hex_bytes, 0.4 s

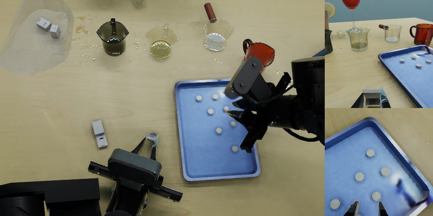R 167 672 290, -58 73 35, 55 3 84, 20. L 3 669 217, 32 7 95, 95 1 -32, 17. Camera 711, 4 92 40, 100 -4 0

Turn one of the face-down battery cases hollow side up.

8177F88507F9805800C5A80380A8007F97EF80AA27
